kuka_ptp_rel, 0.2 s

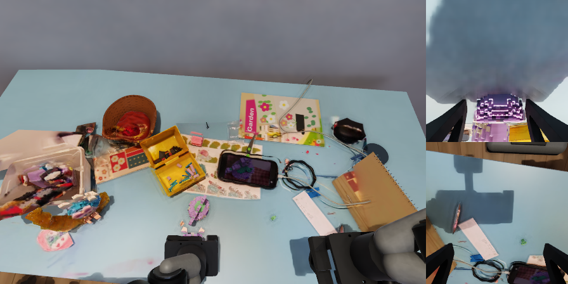R joints -21 78 -30 -140 -35 -47 -78, 294 -173 149, -1 1 -100, -3 100 1, 89. L joints -64 38 -110 -106 -71 13 -48, 347 83 14, 46 0 -89, 1 100 1, 57. Camera 277 49 597, 49 -2 -87, -2 -100 1

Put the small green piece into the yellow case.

L: PTP_REL {A1 -2.13, A2 1.63, A3 -0.98, A4 -3.95, A5 0.18, A6 0.51, A7 -1.39}
L: GRIP(58.6)
